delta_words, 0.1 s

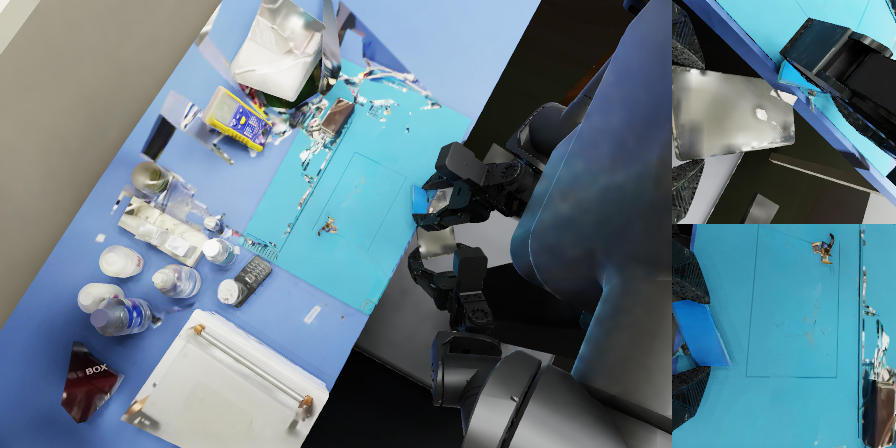R 169 856 201, -50 86 12, 37 9 92, 58. L 214 924 124, -7 71 70, 100 0 10, 81. Camera 869, 0 98 18, 100 0 0

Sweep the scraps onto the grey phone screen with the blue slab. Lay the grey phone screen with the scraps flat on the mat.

R right 16 up 1 near 2 tipaway 0 close 40 L right 0 close 41
